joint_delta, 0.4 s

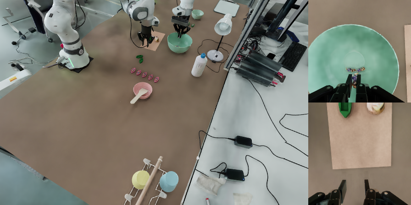R joints 24 21 24 -132 -17 149 -34, 336 -138 52, -2 -2 -100, 99 10 -2, 37. L joints -33 50 -16 -69 13 117 41, 557 10 127, -2 -1 -100, -100 -1 2, 11. Camera 861 -1142 883, -21 53 -82, 89 45 6

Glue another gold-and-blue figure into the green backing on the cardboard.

R416435507410531549381501 L494386487297505584432489
